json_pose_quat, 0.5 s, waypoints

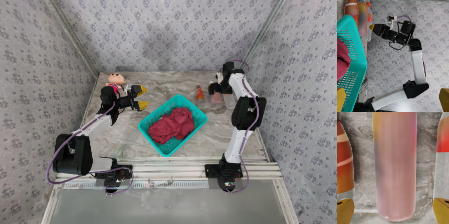R 468 -329 103, 28 1 -96, 2 -100 0, 81. L 333 113 247, 33 -94 -8, 9 -5 99, 93. Camera -113 -3 855, 50 0 -86, 0 -100 -1
{"right": {"position": [0.468, -0.329, 0.103], "rotation": [0.003, -0.990, -0.011, -0.140], "gripper": 0.081}, "left": {"position": [0.333, 0.113, 0.247], "rotation": [0.673, 0.718, 0.149, 0.092], "gripper": 0.093}}

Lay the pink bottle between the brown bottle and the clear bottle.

{"right": {"position": [0.420, -0.331, 0.179], "rotation": [0.004, -0.980, -0.010, -0.199], "gripper": 0.093}}
